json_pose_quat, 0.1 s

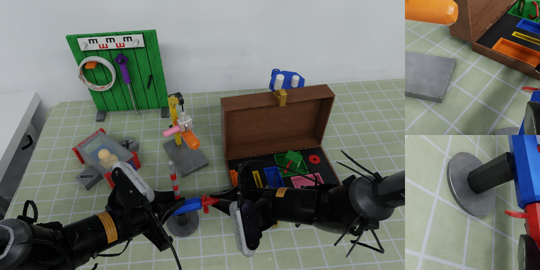R 307 27 63, 35 80 -49, 67 15 73, 15. L 289 106 97, 56 -71 -42, -79 -62 0, 10. Camera 18 34 588, 66 3 -75, -1 -100 -5
{"right": {"position": [0.307, 0.027, 0.063], "rotation": [0.043, -0.416, -0.756, -0.504], "gripper": 0.015}, "left": {"position": [0.289, 0.106, 0.097], "rotation": [0.235, 0.759, -0.369, 0.483], "gripper": 0.010}}

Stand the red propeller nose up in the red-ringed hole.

{"right": {"position": [0.308, 0.019, 0.064], "rotation": [0.046, -0.412, -0.761, -0.499], "gripper": 0.000}, "left": {"position": [0.289, 0.106, 0.098], "rotation": [0.237, 0.759, -0.367, 0.483], "gripper": 0.000}}
